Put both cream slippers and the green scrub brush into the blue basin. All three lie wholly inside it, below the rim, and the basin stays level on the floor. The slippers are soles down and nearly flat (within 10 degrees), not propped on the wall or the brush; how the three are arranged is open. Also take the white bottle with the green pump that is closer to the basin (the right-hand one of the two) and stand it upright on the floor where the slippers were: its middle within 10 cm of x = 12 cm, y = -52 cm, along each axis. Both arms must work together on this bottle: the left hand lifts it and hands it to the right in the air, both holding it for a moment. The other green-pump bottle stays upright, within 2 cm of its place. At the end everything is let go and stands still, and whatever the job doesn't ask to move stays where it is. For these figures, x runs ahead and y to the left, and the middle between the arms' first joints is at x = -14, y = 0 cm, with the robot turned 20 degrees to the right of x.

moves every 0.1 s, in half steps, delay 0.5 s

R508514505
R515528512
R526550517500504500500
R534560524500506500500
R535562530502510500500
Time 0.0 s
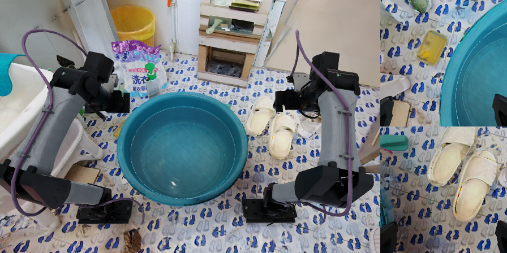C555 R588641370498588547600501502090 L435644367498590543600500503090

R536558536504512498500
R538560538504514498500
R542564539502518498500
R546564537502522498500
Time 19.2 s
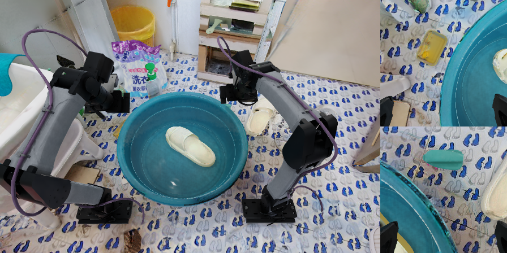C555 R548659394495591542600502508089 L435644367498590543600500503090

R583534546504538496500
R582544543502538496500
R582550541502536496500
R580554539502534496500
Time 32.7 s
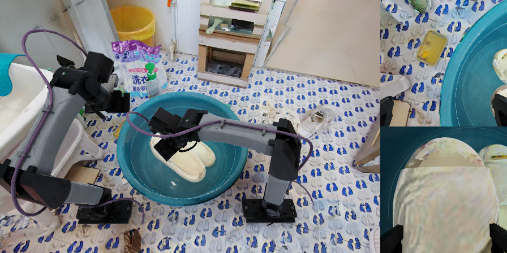C555 R481674344470591528565498576070 L435644367498590543600500503090

R485534506499498508490
R487534505499498506490
R491530505
R492520503
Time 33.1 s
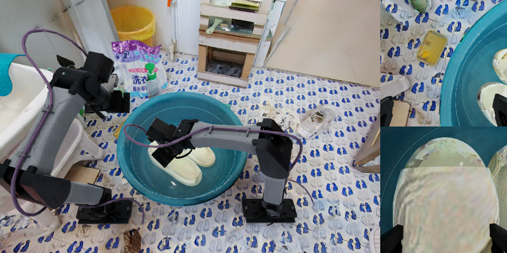C555 R478685344470592527562497578070 L435644367498590543600500503090

R492516503
R492518501
R496522502
R496524500
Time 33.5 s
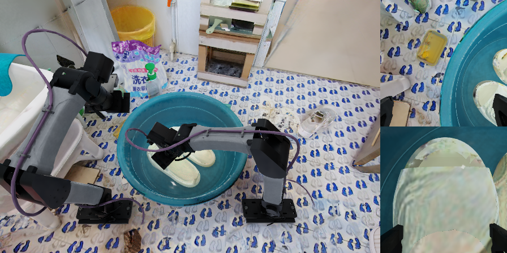C555 R477691345468591527562498579070 L435644367498590543600500503090

R498520500
R496512500
R496508500
R496506500
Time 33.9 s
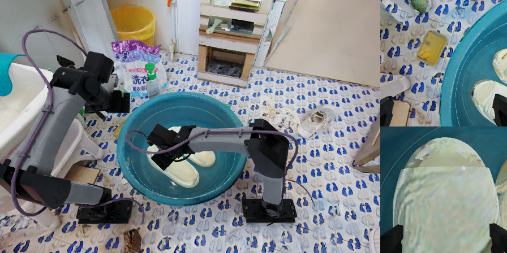C555 R476693345467590528561498579070 L435644367498590543600500503090

R498506500
R498506500
R500504500
hold
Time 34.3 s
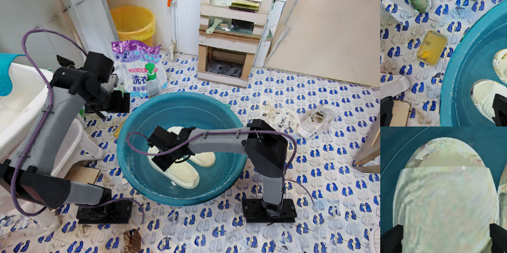C555 R476695345467590528561498579070 L435644367498590543600500503090

hold
hold
hold
hold
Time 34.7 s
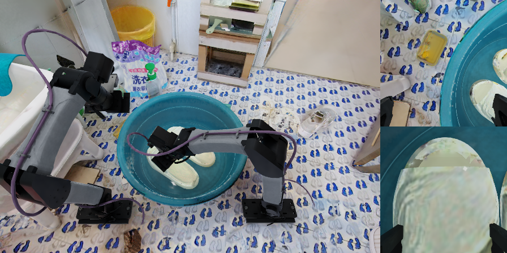C555 R476696345466590527561499579070 L435644367498590543600500503090

hold
hold
R500500500500500500514
R500500500500500500514
R500500500500500500513
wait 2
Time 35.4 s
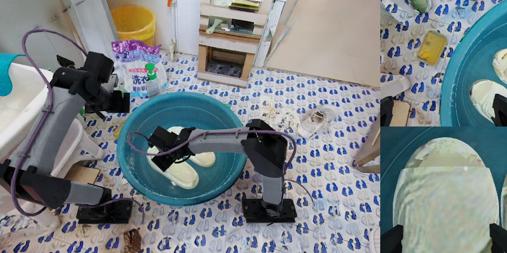C555 R476696345466590527561500579070 L435644367498590543600500503090

hold
R502482500
R502464500
R508436503
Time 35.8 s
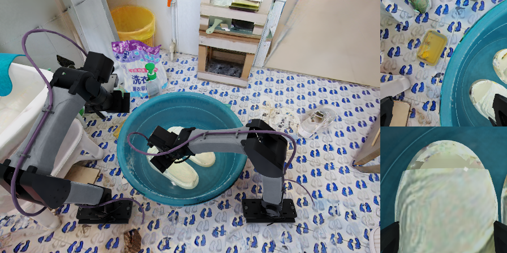C555 R476696345465590527561500579082 L435644367498590543600500503090

R507410507
R522398517
R536394522
R551404530500496500500
R559416531500490498500
R563426533500486498500
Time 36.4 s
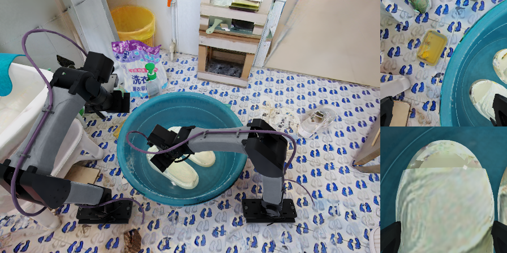C555 R476693345467591526561499579082 L435644367498590543600500503090

R565432531500482500500
R563434533500480500500
R563436533502480502500
R561438533502478502500
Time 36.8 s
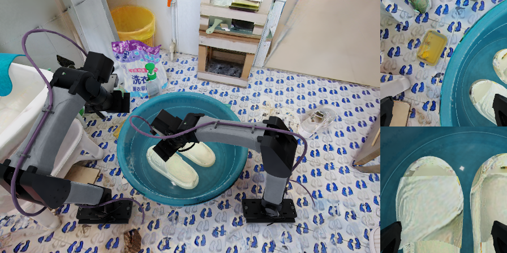C555 R481680351466590527562499579082 L435644367498590543600500503090

R561442531502476502500
R561442533502476502500
R561444533502476504500
R561446531502474504500
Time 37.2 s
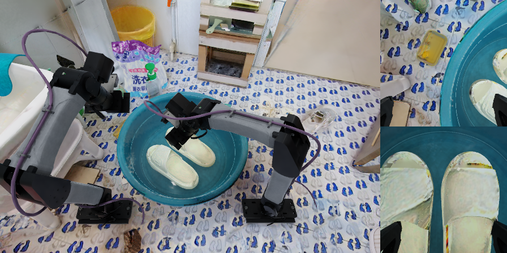C555 R491673359467591526559498581082 L435644367498590543600500503090

R561448531502474504500
R559450529502472504500
R559454529502472504500
R559462529502472502500
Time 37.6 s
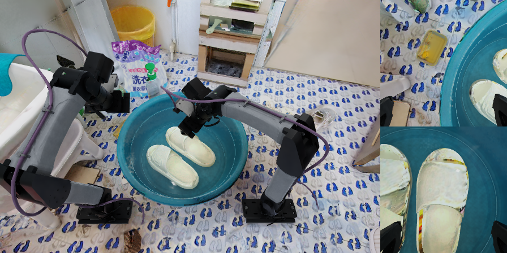C555 R502668367466591524553497585082 L435644367498590543600500503090

R557470529500472502500
R555478530496472500500
R555486532494472499500
R555488532494472499500
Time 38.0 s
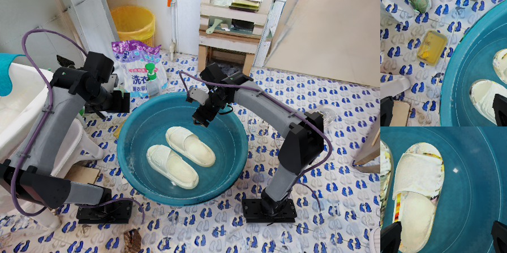C555 R514663376464590523547496588082 L435644367498590543600500503090

R557490529494472501500
R555492528494470501500
R555494528494470503500
R551502530494470503500
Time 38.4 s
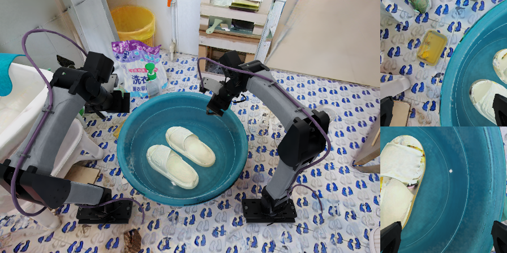C555 R524658384462590523540494591082 L435644367498590543600500503090

R551506530494470503500
R545516529494470503500
R543522529494470503500
R535536526492470503500
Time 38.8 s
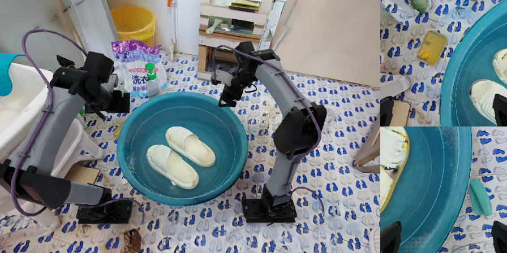C555 R536656395461590520531492595082 L435644367498590543600500503090

R529544527492472503500
R515556526491474505500
R505564525491476505500
R494568521491478505500
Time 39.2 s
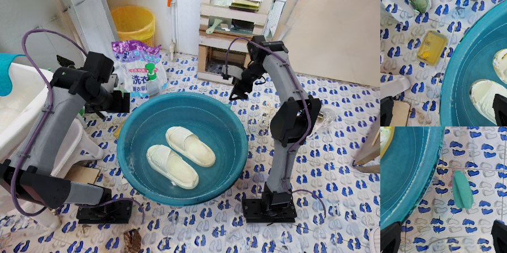C555 R547658405460590517520491597082 L435644367498590543600500503090

R485570523493480505500
R480570520495484508500
R474564519497490508500
R474548513497494508500
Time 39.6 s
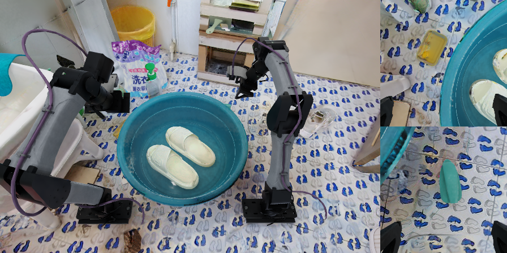C555 R553666414460591513509490599082 L435644367498590543600500503090

R473546509495496508500
R471544505495496506500
R470546499493498505500
R468544494491498505500
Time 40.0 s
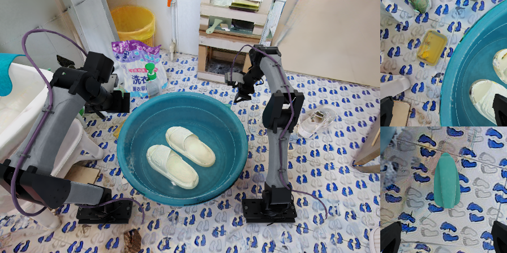C555 R554678419460591508501492600082 L435644367498590543600500503090

R468536494491498505500
R473526493491498505500
R475526489491500505500
R475526487489500505500
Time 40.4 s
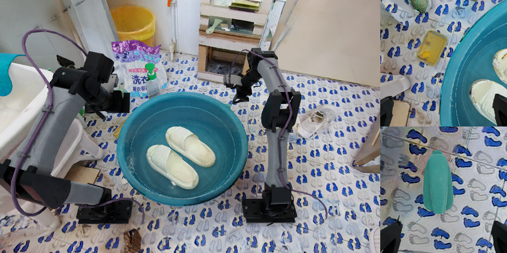C555 R553684422459591509500490599082 L435644367498590543600500503090

R474528485489500505500
R473522489491500505500
R475522487489500505500
R477518485489500505500
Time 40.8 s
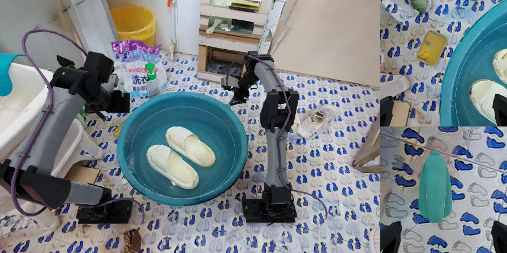C555 R551688424459591510499489599082 L435644367498590543600500503090

R480516484489500505500
R480514484489500505500
R480514482487500505500
R480512480487500505500
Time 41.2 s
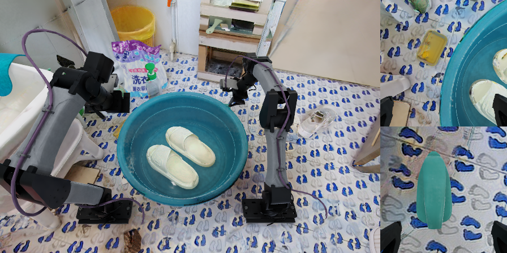C555 R550690424459591510499489599082 L435644367498590543600500503090

R482510482489500505500
R490504485491500505500
R495500489494502503500
R501502492
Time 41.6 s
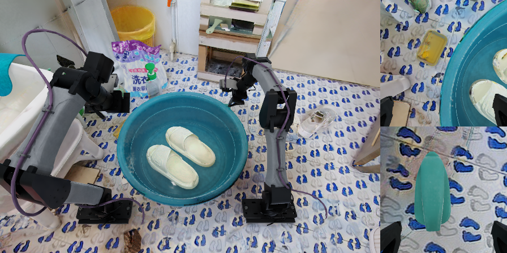C555 R550691424459591510499488599082 L435644367498590543600500503090

R502502496
hold
hold
hold
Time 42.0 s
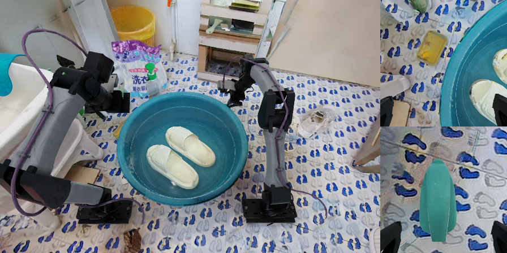C555 R547692423457590507499492600082 L435644367498590543600500503090

hold
R494516499500500500466
R486530496500498500466
R478538498502498498482
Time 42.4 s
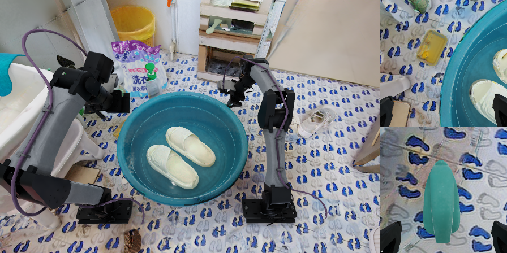C555 R547692422456590506500494600082 L435644367498590543600500503090

R473530507508498499500
R472518513510498499500
R480508520512500499500
R486502521512500499500
R490502517510500499500
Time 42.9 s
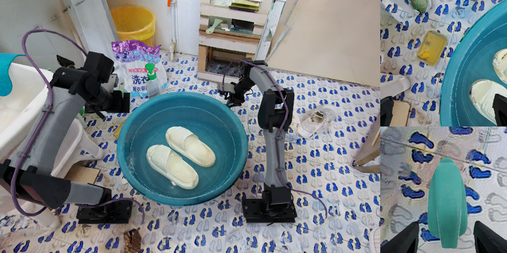C555 R547695420457590503500497600050 L435644367498590543600500503090

R490504513508500499500
R488504513508500499500
R488508513508500499500
R487508513508498499500
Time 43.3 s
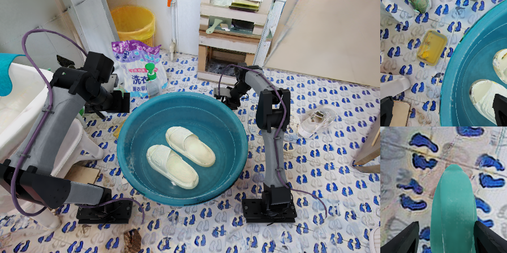C555 R543701419457590502499498600049 L435644367498590543600500503090

R490504513508498499500
R493500511508498499500
R495500509506500499500
R497500510
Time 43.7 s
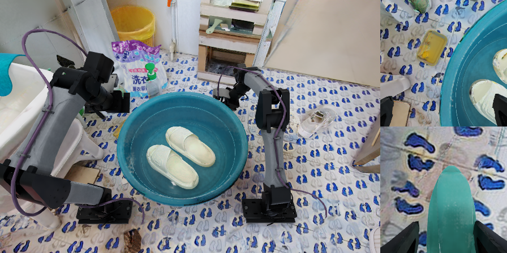C555 R543703420456590503499497600049 L435644367498590543600500503090

R495496509506500499500
R497494510506498499500
R497496508
R499496506
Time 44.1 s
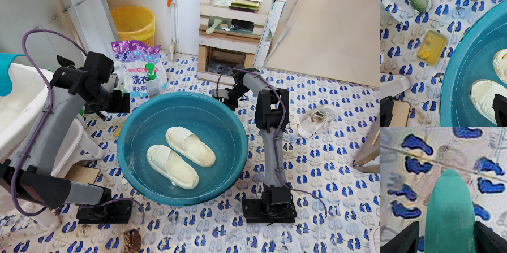C555 R542704420456590503499496600049 L435644367498590543600500503090

R499496506
R502496504
R502496504
R502496504
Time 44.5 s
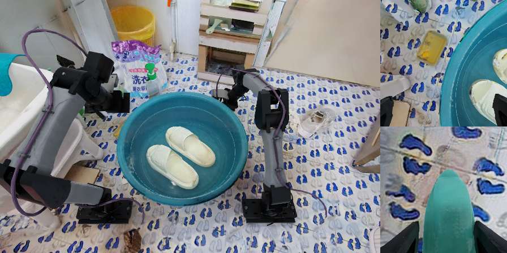C555 R541705421456590504499495600049 L435644367498590543600500503090

R502494504
R500494502
hold
hold
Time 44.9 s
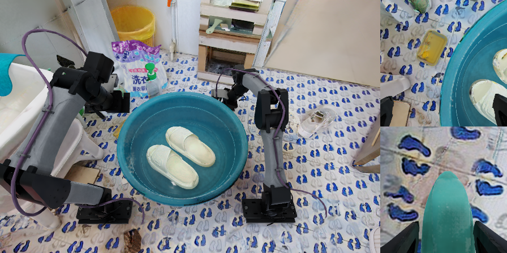C555 R541705421456590505499494600049 L435644367498590543600500503090

hold
R500498500500500500460
R500498500500500500460
R500498500500500500470
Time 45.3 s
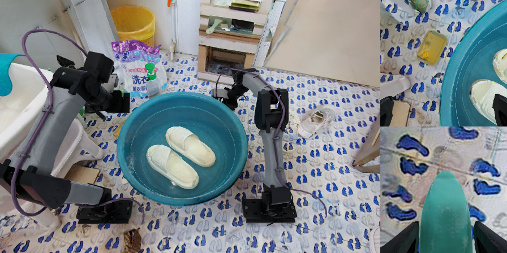C555 R541704421457590505499494600049 L435644367498590543600500503090

R500500500500500500481
R500500500500500500482
R500500500500500500482
R507486509
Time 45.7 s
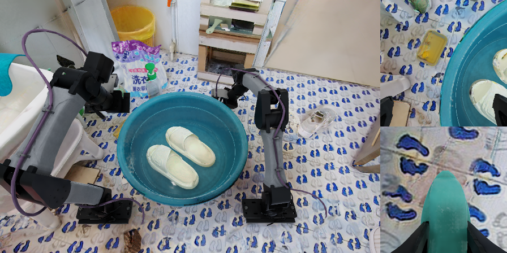C555 R541704421457590505499493600025 L435644367498590543600500503090

R512472517
R522450523
R530442517
R538440500492504501490
R546442485488506501490
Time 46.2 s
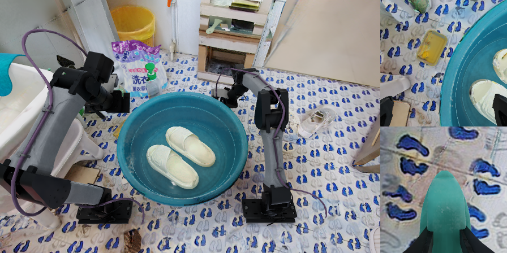C555 R541704421457590505499494600018 L435644367498590543600500503090

R546442469484510500490
R538442462486512500490
R533442457486514500490
R531432455488516503490
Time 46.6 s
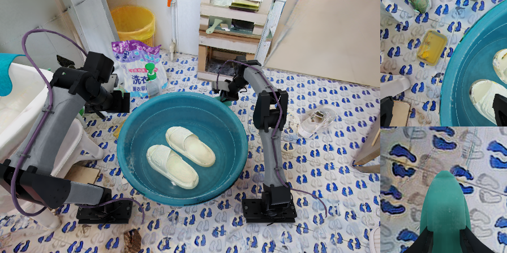C555 R541694427457590510498488599018 L435644367498590543600500503090

R531406455496520504490
R529388455500524502490
R524386450502526502490
R520396450500526502490
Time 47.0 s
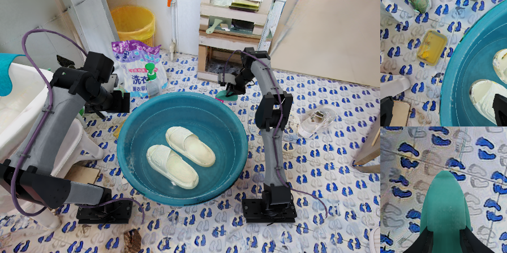C555 R547685425457590509501491600018 L435644367498590543600500503090

R514412445498526502490
R510420447496528502490
R502422446496528502490
R494418447498530504490
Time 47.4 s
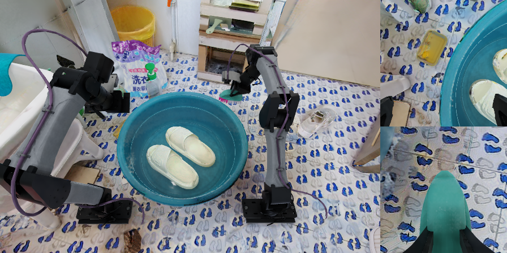C555 R550675419458590508508494600018 L435644367498590543600500503090

R489432453498526504490
R483446458498522502490
R487466474498516502490
R496482485498512502490
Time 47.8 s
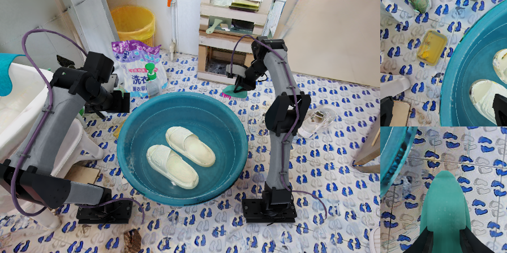C555 R552663412459590512518495598018 L435644367498590543600500503090

R503488492500508502490
R505488494502506502490
R505488494502506502490
R504486496504506502490
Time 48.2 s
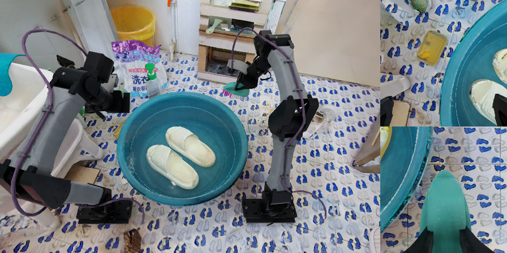C555 R550654406460590516527495596018 L435644367498590543600500503090

R504482498506504501490
R502484502506502501490
R500490504
R500498504
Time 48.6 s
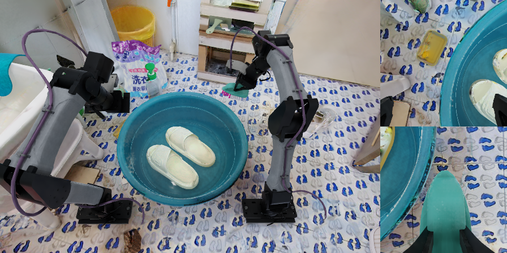C555 R549654405460591514529498596018 L435644367498590543600500503090

R500500504
R502500504
hold
hold
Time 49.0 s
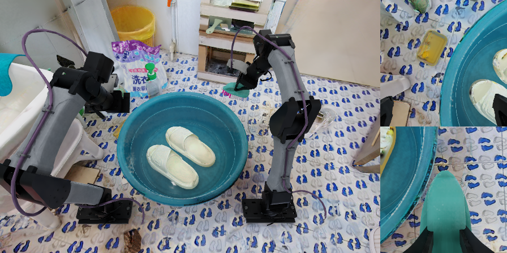C555 R549652403460590516531497595018 L435644367498590543600500503090

hold
R487492490
R474486477
R454484461500504500490
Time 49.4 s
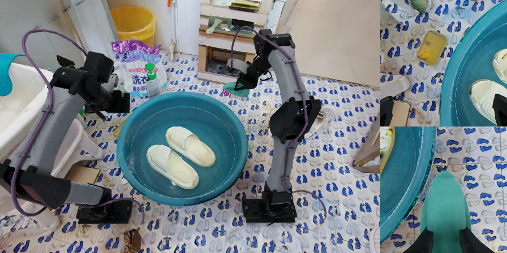C555 R549652404460590517531497595018 L435644367498590543600500503090

R434484446500506502490
R426490443500510502490
R425496451500514502490
R428504462500520502490
R427508466498522500490
R429518470498526500490
R430524474500528502490
